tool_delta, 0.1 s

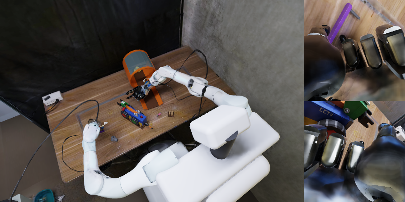R -183 1110 777, -96 1 -27, 0 -100 -2, 45, tips 32 -130 246, 35 -185 246, 32 -137 143, 51 -142 133, 63 -143 118. L -405 1232 534, -27 93 -24, -36 13 93, 23, tips -41 149 234, -41 181 234, -17 148 143, 1 156 132, 19 160 122. Camera 1249, 0 83 55, 100 0 0

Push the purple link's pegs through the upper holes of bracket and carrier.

R500500500500500500503t500500500i500500500m500500500 L501500506500500500493t501503499i501496499l500500500
